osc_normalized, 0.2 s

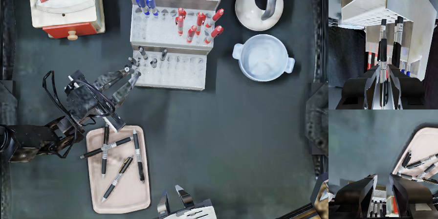R -173 -25 97, 46 15 -87, -31 95 0, 20. L 91 67 156, 64 -75 -16, 75 66 -6, 9. Camera 1 1 852, 2 -1 -100, 1 -100 1

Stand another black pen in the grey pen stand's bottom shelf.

[0.004, 0.002, 0.001, 0.000, -0.004, 0.000, 0.37, 0.021, -0.022, -0.003, -0.097, 0.076, 0.092, 1.00]
